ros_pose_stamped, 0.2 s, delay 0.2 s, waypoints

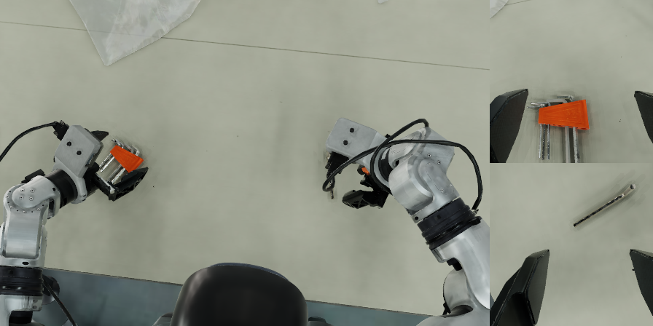R 310 -124 74, 3 34 -94, 94 -32 -8, 63. L 304 222 55, 69 -53 -49, -55 -83 12, 83. Camera -1 -10 1048, 31 5 -95, 15 -99 0
right_pose: {position: {x: 0.3096, y: -0.1244, z: 0.0741}, orientation: {x: -0.805, y: -0.569, z: -0.112, w: 0.130}}
right_gripper: {position: 0.0633}
left_pose: {position: {x: 0.3038, y: 0.2218, z: 0.0551}, orientation: {x: 0.834, y: -0.218, z: 0.467, w: 0.195}}
left_gripper: {position: 0.0826}

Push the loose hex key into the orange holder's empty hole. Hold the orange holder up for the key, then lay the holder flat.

right_pose: {position: {x: 0.3348, y: -0.1158, z: 0.0686}, orientation: {x: -0.748, y: -0.662, z: -0.035, w: 0.041}}
right_gripper: {position: 0.0543}
left_pose: {position: {x: 0.3017, y: 0.2278, z: 0.0474}, orientation: {x: 0.843, y: -0.222, z: 0.462, w: 0.162}}
left_gripper: {position: 0.0776}
